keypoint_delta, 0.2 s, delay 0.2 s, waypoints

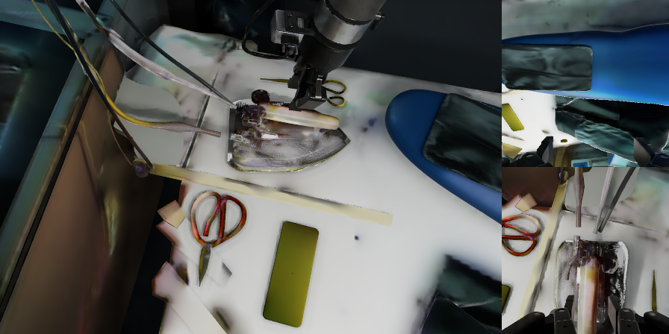R 99 704 458, -22 97 -4, -1 4 100, 41. L 609 426 333, -22 88 -42, 89 0 -46, 87. Camera 862, 3 91 41, 100 -3 0

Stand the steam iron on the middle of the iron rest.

R490551497500500504500500495 L500500500504500498496500502
